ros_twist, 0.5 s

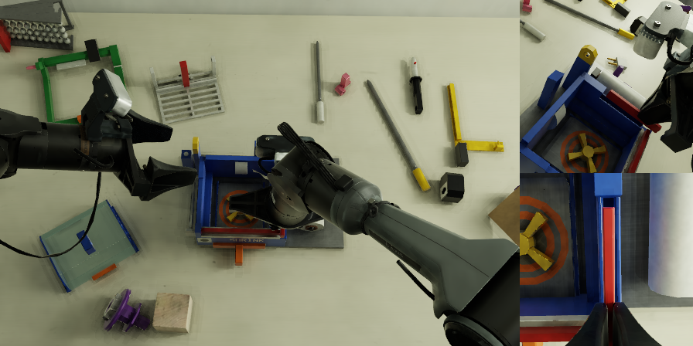R 281 -62 86, 13 1 -99, -2 -100 -2, 5. L 328 97 197, 19 -86 -48, -82 -41 40, 99. Camera 3 2 849, 42 -3 -91, 0 -100 4

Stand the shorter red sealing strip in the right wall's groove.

right_twist: {linear: {x: 0.004, y: -0.001, z: -0.015}, angular: {x: -0.06, y: 0.02, z: 0.02}}
right_gripper: {position: 0.001}
left_twist: {linear: {x: 0.000, y: 0.000, z: 0.000}, angular: {x: 0.00, y: 0.00, z: 0.00}}
left_gripper: {position: 0.099}
